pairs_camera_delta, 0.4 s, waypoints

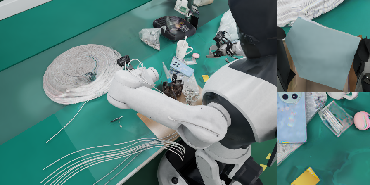R 452 -264 1262, -65 -11 75, 59 -70 40, 120. L -76 -108 1203, -47 -15 87, 79 -51 34, 65. Camera 1106, 0 -56 -83

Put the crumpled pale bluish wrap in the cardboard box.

L: position x=+4 y=+23 z=+25 rotation rx=+5.5 ry=-3.6 rz=+2.4 grip=-41
